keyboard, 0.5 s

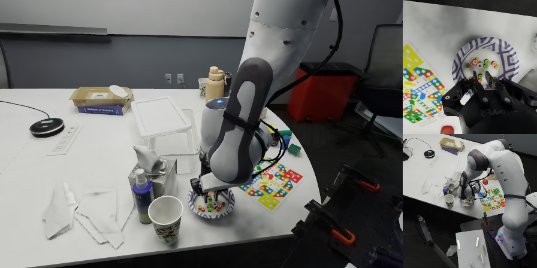R 52 573 478, 0 100 0, -97 0 -25, 30. Camera 590, 2 56 83, 100 -4 0

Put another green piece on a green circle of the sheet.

> a1 r1 x30
